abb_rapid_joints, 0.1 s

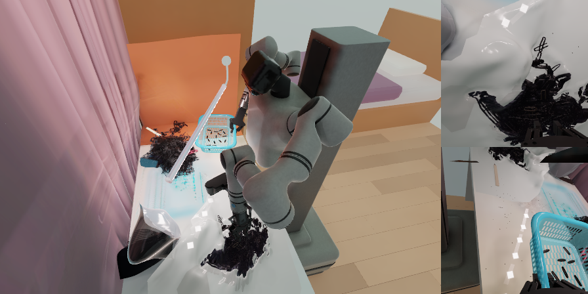R joints -57 92 -81 -94 -77 -72 30, 60 -315 86, 46 45 -77, 89 -20 41, 15. L joints -48 -73 152 120 115 86 -198, 180 265 91, -7 21 -98, -91 -42 -2, 25. Camera 330 615 840, -15 -73 -67, -98 20 0
T_ROB_R: MoveAbsJ [-57.0,92.0,-81.3,-94.0,-77.2,-72.3,30.1], vmax, fine, tool0;
T_ROB_R: g_MoveTo 14.7;
T_ROB_L: MoveAbsJ [-48.1,-73.2,152.1,119.5,115.3,85.7,-198.4], vmax, fine, tool0;
T_ROB_L: g_MoveTo 25.1;

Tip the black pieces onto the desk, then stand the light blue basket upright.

T_ROB_R: MoveAbsJ [-57.2,92.1,-81.2,-94.0,-77.0,-72.4,30.2], vmax, fine, tool0;
T_ROB_R: g_MoveTo 0.0;
